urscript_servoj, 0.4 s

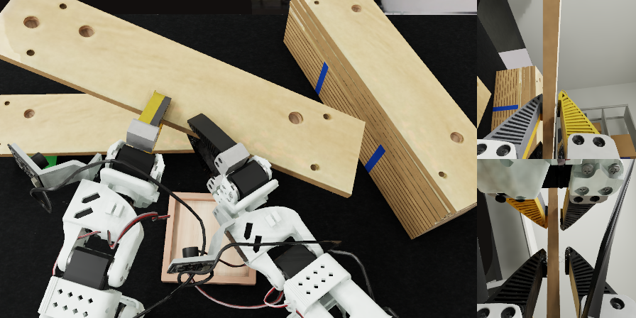R joints -36 -52 76 -32 -6, 191 19 219, 80 58 16, -3 -22 97, 8. L joints 10 -75 65 12 -10, 205 56 228, 96 -27 -3, -3 -22 98, 8. Camera -13 -6 573, 43 -3 -90, 0 -100 3
servoj([-0.6362, -0.9090, 1.3295, -0.5635, -0.1086]) # right
rq_move(236) # right
servoj([0.1767, -1.3050, 1.1393, 0.2070, -0.1693]) # left
rq_move(237) # left

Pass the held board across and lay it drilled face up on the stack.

servoj([-0.6327, -0.9217, 1.3200, -0.5545, -0.1106]) # right
rq_move(255) # right
servoj([0.1762, -1.3065, 1.1658, 0.1892, -0.1687]) # left
rq_move(210) # left
